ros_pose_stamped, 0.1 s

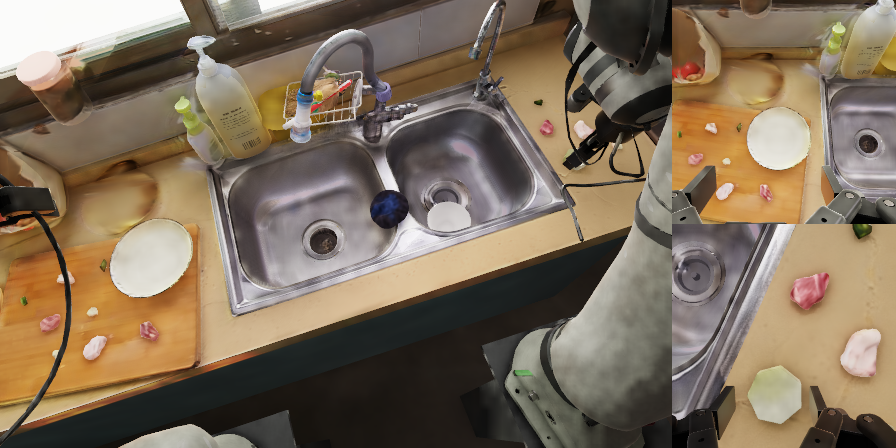R 375 -557 28, 19 9 -98, 41 -91 0, 65. L 350 366 398, 47 1 -88, 1 -100 -1, 88. Camera -4 -2 807, 46 -2 -89, -28 -95 -12
right_pose: {position: {x: 0.3746, y: -0.5572, z: 0.0281}, orientation: {x: -0.973, y: -0.206, z: -0.101, w: 0.023}}
right_gripper: {position: 0.0646}
left_pose: {position: {x: 0.3497, y: 0.3656, z: 0.3981}, orientation: {x: -0.970, y: -0.005, z: -0.244, w: 0.006}}
left_gripper: {position: 0.0882}

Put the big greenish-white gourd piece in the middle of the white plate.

right_pose: {position: {x: 0.3754, y: -0.5579, z: 0.0215}, orientation: {x: -0.973, y: -0.206, z: -0.100, w: 0.022}}
right_gripper: {position: 0.0653}
